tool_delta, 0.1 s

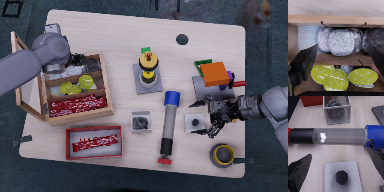R 161 1088 242, -77 64 -2, -3 0 100, 88. L -259 1069 432, -5 97 25, 98 0 20, 75. Camera 1165, 0 96 29, 100 0 0

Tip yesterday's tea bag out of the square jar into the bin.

R532500521501509500501 L500500500500500500501
